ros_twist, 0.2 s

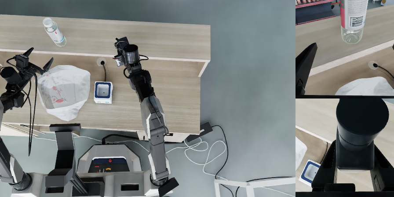R 527 -187 389, 79 30 -54, 35 -94 -1, 36. L 531 198 349, 87 -48 -13, -49 -87 0, 105. Camera -12 -284 1489, 27 -1 -96, -3 -100 0

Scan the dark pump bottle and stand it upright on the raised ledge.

right_twist: {linear: {x: 0.171, y: -0.171, z: -0.018}, angular: {x: -0.02, y: 0.00, z: -0.56}}
right_gripper: {position: 0.000}
left_twist: {linear: {x: 0.000, y: 0.000, z: 0.000}, angular: {x: 0.00, y: 0.00, z: 0.00}}
left_gripper: {position: 0.106}
